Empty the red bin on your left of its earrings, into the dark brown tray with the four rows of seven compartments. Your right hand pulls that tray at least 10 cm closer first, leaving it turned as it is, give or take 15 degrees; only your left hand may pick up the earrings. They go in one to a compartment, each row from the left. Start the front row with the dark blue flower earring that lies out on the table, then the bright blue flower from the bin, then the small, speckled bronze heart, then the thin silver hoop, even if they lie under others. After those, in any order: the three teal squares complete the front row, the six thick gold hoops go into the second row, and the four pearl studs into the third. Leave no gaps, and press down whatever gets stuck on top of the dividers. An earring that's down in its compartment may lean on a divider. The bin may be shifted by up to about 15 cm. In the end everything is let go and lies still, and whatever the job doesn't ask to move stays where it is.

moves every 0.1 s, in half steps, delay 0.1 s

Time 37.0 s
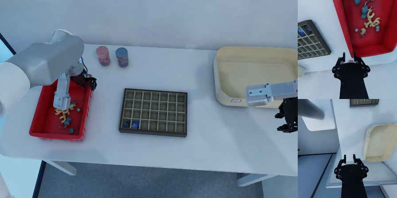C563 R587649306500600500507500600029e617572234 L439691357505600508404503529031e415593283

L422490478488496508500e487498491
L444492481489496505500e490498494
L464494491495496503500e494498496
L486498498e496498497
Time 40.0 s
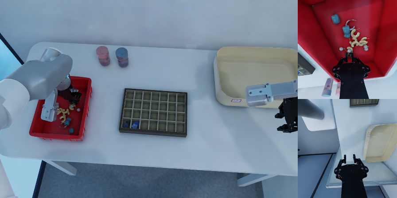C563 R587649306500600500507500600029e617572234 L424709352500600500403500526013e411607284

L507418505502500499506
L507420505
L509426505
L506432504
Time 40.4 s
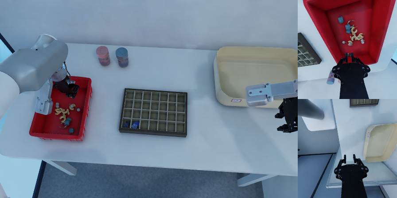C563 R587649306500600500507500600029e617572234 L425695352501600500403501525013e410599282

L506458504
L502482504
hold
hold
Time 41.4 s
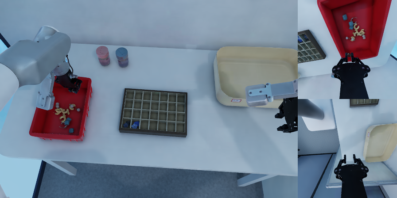C563 R587649306500600500507500600029e617572234 L433689353501600502404500528013e414592282

L673522484505522496500e567488527
L683528464503522496500e575486526
L677532438499520498500e579486524
L658532423498514501500e578488518
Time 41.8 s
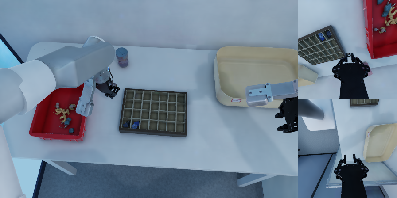C563 R587649306500600500507500600029e617572234 L466694348505600504409503540013e426590287

L630532412496510506500e573490513
L600530413495508507500e567494510
L569524428495506507500e554496505
L536514456496504506500e532498502
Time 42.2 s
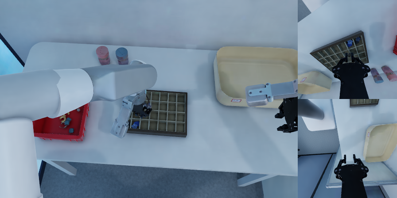C563 R587649306500600500507500600029e617572234 L491700332502600501411502545013e439588290

L514504482e513500500
L505500497
hold
hold
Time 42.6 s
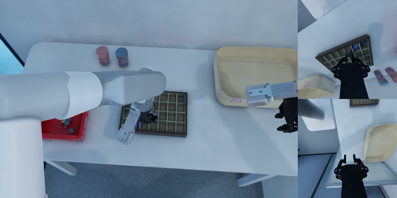C563 R587649306500600500507500600029e617572234 L493701328500600500411500546013e443588290

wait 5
L500510500
L502518499
L501520497
L501518497e473542509
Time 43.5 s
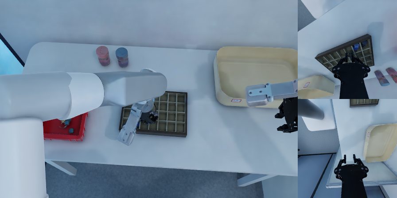C563 R587649306500600500507500600029e617572234 L494703328500600500411500546013e443589291

L500516500e467548510
L502518495
L498512496497498499514
L497504499500500500511
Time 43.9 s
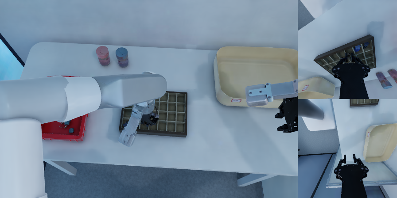C563 R587649306500600500507500600029e617572234 L494706327500600500411500546015e440595292

L496500502500500500507e483518502
Le481520503
L498484496
L496466497
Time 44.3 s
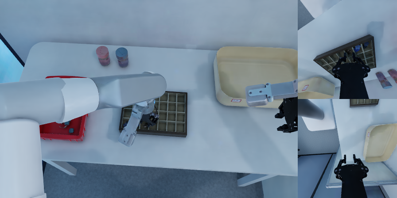C563 R587649306500600500507500600029e617572234 L494705327500600500411500546024e438597292

L487442504
L478430506
L484452508
L495482507
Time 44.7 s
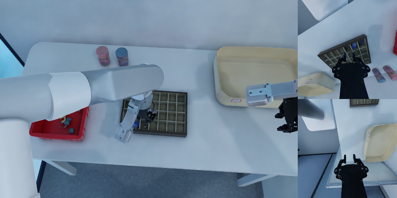C563 R587649306500600500507500600029e617572234 L492695327500600499411500546024e435591290

hold
hold
hold
L491498504e493500499
L473496518504500500500e484494494
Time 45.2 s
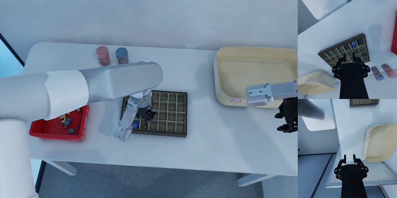C563 R587649306500600500507500600029e617572234 L492694328500600500411500546024e434590290

L446494535509500500500e471484487
L416490548512500501500e459476480
L393484550512500503500e449472474
L373480545511500504500e441470466
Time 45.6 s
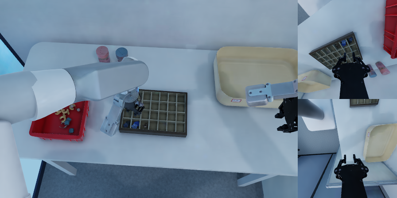C563 R587649306500600500507500600029e617572234 L480693335500600506412497548024e428587287

L361480535508500503500e436468460
L351480519e433470455
L349482500501500502500e433474450
L353486483499500503500e434478448
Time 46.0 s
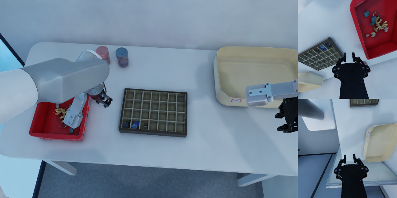C563 R587649306500600500507500600029e617572234 L452690341499599510413494549024e416582279

L366490468494500501500e441484447
L386498453490498498500e455482453
L404502449490498498500e475472459
L426504449489498496500e496462469
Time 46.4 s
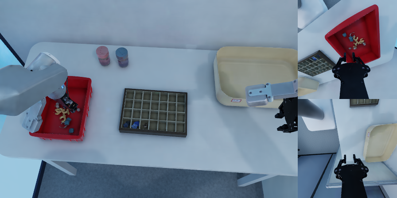C563 R587649306500600500507500600029e617572234 L426689333497600505414495551024e401583269

L447504459491498495500e516452483
L468502476e532442498
L488500490e548434512
Le556430519
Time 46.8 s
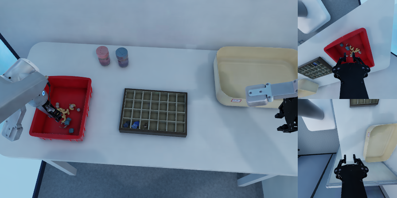C563 R587649306500600500507500600029e617572234 L417689327499600500414499551024e393587262

Le558428523
Le558428523
Le558428523
Le558428523
Le559428525
Le559428525
L498522501500500500508
L498542501500500500508
L499554498497498499505
